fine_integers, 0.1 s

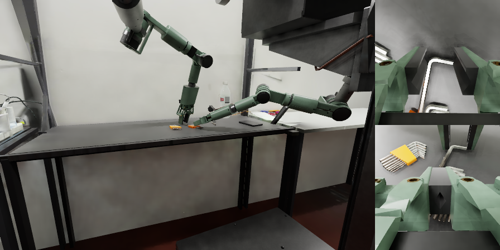R 451 55 25, 69 59 -43, 62 -78 -7, 0. L 551 90 20, 26 13 -96, 47 -88 0, 30. Camera -377 448 226, 90 -37 -23, -38 -92 0
45070,5487,2471,-22413,-7232,-13775,0,55109,9021,2045,-29511,-7375,-4350,2982

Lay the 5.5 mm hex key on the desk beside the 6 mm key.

45063,5480,2463,-22413,-7232,-13775,0,55708,9245,2127,-29530,-7390,-4399,1788
